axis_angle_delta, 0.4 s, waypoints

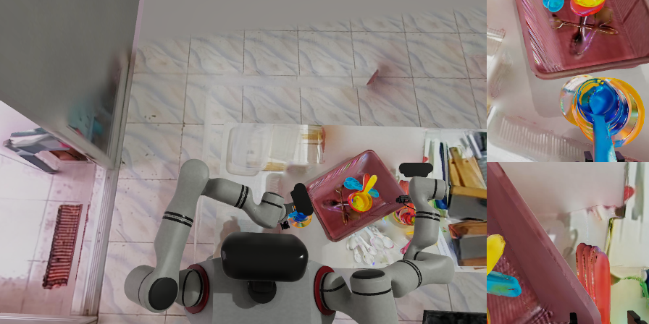R 292 -579 88, 8 -31 -95, -5 -95 31, 61. L 213 -95 145, 7 -22 -97, -96 -28 0, 26. Camera 58 39 1249, 31 1 -95, 2 -100 0

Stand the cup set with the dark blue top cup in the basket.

right position: 2.8 2.0 -0.2; rotation: 0.22 0.23 0.95 18.2; gripper: 5.6
left position: 0.0 0.0 0.0; rotation: -0.81 -0.42 -0.40 0.3; gripper: 0.0
